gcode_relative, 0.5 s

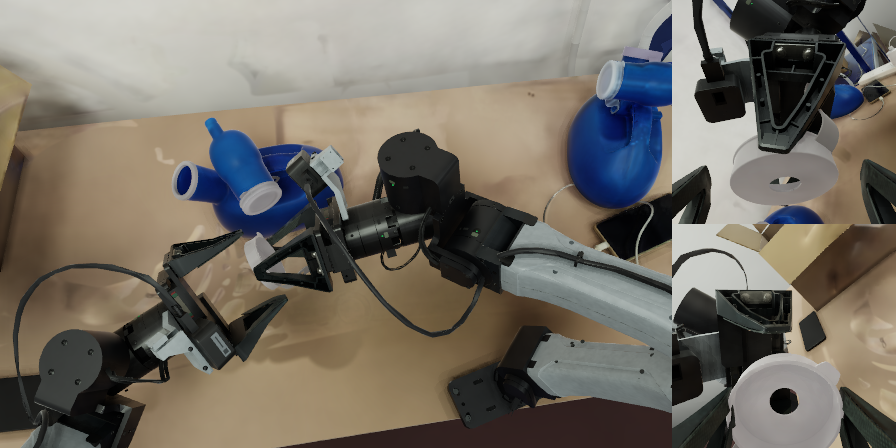R 215 -20 267, 14 97 -22, 66 -26 -70, 62. L 207 2 263, 20 -97 16, -75 -26 -61, 88. Camera 3 1 803, 38 -17 -91, -36 -93 3

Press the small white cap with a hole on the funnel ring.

T1 G91 G1 X-0.2 Y-0.1 Z-0.8 A-0.1 B0.2 C0.0 S21.3
T2 G91 G1 X1.4 Y-6.4 Z1.2 A0.0 B0.0 C0.0 S88.7
